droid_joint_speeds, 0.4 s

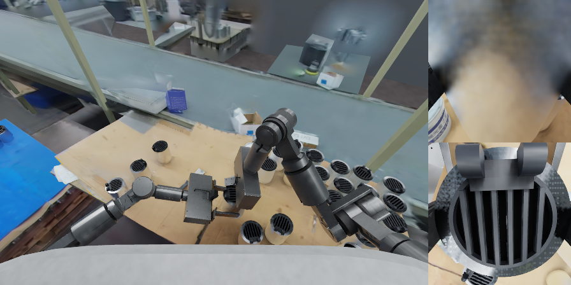R joints 143 -96 -121 -85 37 124 -40, 386 -69 226, 0 17 -99, 100 -1 0, 83. L joints -99 -88 138 -90 -73 47 69, 386 -71 182, -2 -97 -26, -100 2 1, 82. Torso joints 357. Base. Head 0 48. Camera 60 1 875, 66 0 -75, 0 -100 0

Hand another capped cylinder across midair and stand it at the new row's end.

[0.00, 0.01, 0.00, 0.00, 0.00, 0.00, -0.01, 0.21, 0.00, 0.00, 0.00, 0.00, 0.00, 0.00, 0.00, 0.26, 0.000, 0.000, 0.000, 0.000, 0.00, 0.00]
